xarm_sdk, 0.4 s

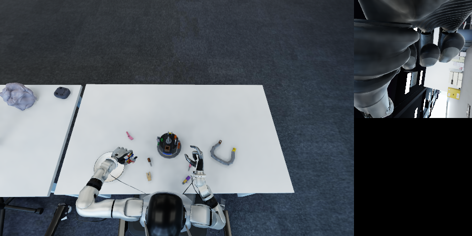R 279 -79 250, 28 81 52, 79 -50 35, 41, tips -38 68 132, -37 123 130, -32 75 77, -47 78 73, -57 81 60. L 251 252 118, -10 -35 -93, 97 -23 -1, 51, tips 10 66 135, 8 131 131, 14 81 76, 29 84 75, 42 84 66. Camera -6 -28 1121, 48 2 -88, 8 -100 2
right.set_servo_cartesian([278.7, -79.4, 250.3, 34.1, -51.0, -150.2])
right.set_gripper_position(418)
right.move_thumb(-38.3, 68.1, 131.8)
right.move_index(-36.8, 122.7, 130.5)
right.move_middle(-32.5, 75.4, 77.3)
right.move_ring(-47.1, 77.8, 72.9)
right.move_little(-57.0, 80.7, 59.9)
left.set_servo_cartesian([250.5, 251.7, 118.0, -179.3, 21.4, 76.8])
left.set_gripper_position(512)
left.move_thumb(9.8, 65.7, 134.8)
left.move_index(8.1, 130.9, 131.4)
left.move_middle(13.9, 81.3, 76.4)
left.move_ring(29.1, 83.8, 74.7)
left.move_little(42.4, 84.4, 66.2)

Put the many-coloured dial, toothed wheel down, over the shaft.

right.set_servo_cartesian([239.6, -25.6, 234.3, 21.7, -42.8, -130.2])
right.set_gripper_position(470)
right.move_thumb(-38.3, 67.8, 131.8)
left.set_servo_cartesian([255.8, 153.5, 164.5, -191.2, 52.7, 59.3])
left.set_gripper_position(41)
left.move_thumb(9.8, 65.6, 134.8)
